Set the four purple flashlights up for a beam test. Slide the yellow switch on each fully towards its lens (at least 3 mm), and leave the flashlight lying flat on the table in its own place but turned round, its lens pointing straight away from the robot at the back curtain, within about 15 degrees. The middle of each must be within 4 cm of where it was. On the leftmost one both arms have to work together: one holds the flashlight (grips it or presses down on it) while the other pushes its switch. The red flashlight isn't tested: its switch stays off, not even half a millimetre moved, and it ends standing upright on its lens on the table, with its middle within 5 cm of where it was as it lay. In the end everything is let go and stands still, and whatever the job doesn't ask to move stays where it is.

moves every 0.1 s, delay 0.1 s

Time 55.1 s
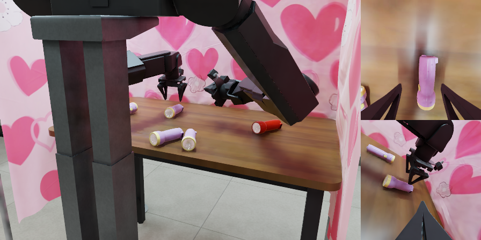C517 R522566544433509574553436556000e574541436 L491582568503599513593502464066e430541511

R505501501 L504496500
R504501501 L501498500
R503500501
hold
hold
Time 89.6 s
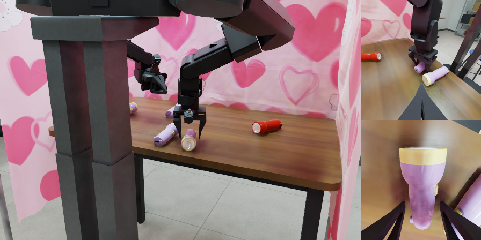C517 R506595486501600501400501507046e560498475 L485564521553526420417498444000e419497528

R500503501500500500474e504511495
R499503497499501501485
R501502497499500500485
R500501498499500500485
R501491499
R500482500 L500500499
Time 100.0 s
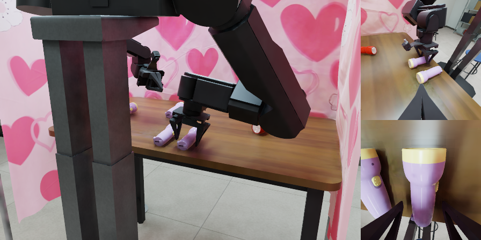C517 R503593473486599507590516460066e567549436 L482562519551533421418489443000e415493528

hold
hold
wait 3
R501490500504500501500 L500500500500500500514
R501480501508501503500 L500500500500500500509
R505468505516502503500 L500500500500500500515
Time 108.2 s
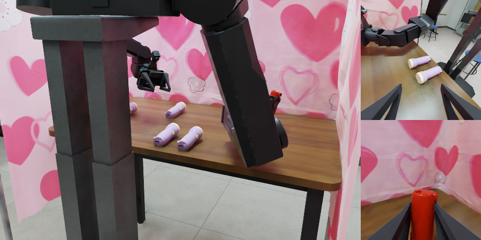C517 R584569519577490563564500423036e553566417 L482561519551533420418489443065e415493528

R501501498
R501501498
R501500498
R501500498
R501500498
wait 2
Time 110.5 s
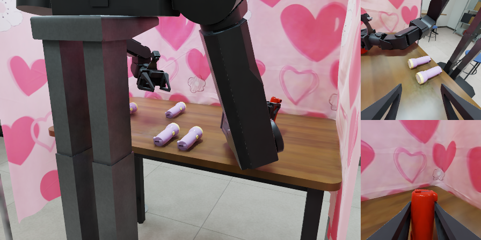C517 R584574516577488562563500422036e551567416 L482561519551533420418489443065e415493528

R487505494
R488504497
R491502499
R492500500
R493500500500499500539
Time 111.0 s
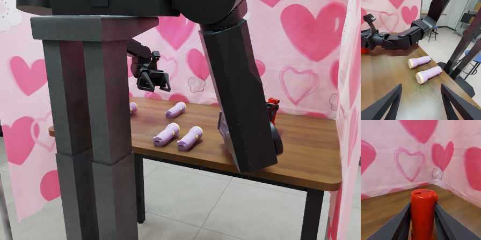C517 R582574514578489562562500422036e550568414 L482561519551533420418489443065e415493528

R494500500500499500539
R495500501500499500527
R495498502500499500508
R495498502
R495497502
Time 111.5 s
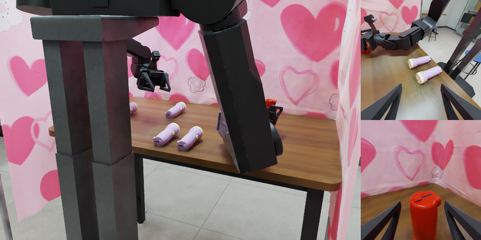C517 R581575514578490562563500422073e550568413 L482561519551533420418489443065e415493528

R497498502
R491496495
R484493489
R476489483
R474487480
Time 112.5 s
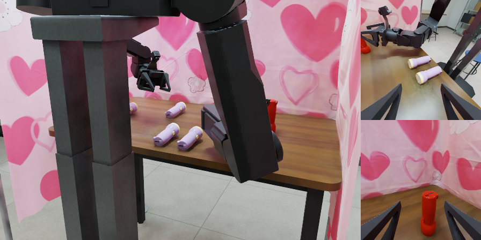C517 R567566506576490564564500423073e548570408 L482561519551533420418489443065e415493528

R503501498
R502500499
R502500499
R502500499
hold
hold
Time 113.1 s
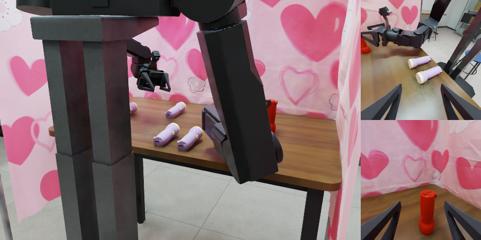C517 R568567505577490563563500423073e547570407 L482561519551533420418489443065e415493528

hold
hold
hold
hold
hold
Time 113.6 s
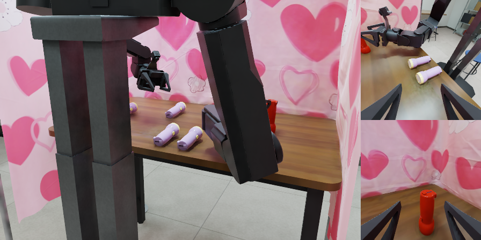C517 R568567505577490563563500423073e547570407 L482561519551533420418489443065e415493528

hold
hold
hold
hold
hold
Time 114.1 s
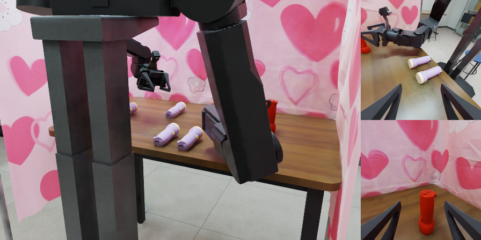C517 R568567505577490563563500423073e547570407 L482561519551533420418489443065e415493528

done
